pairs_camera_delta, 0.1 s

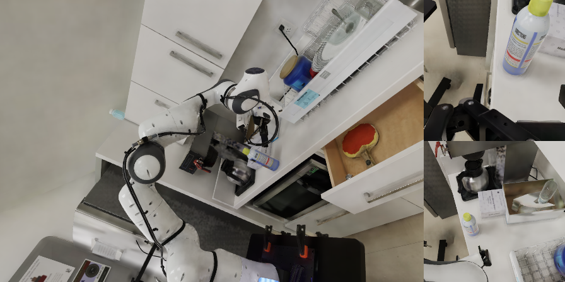R 245 -5 948, 27 72 64, 10 -68 72, 87. Camera 542, -89 -43 -16

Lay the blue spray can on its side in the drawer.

position x=-18 y=+10 z=+40 rotation rx=+5.1 ry=+0.1 rz=+8.9 grip=+1
